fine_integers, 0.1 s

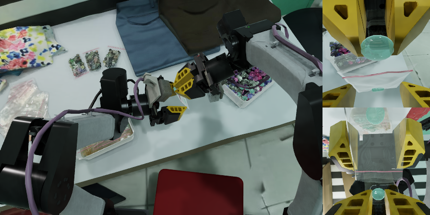R 310 40 190, -25 89 -37, -96 -27 2, 13. L 309 41 124, 25 -94 -25, -97 -26 1, 48. Camera -4 -2 745, 42 13 -90, 5 -99 -12
30996,3999,19021,-17137,13204,11731,1312,30949,4138,12367,16049,-12244,12393,4838

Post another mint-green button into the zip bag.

31024,3783,18451,-17281,13463,11515,978,31026,4372,12270,16143,-12146,12327,4396
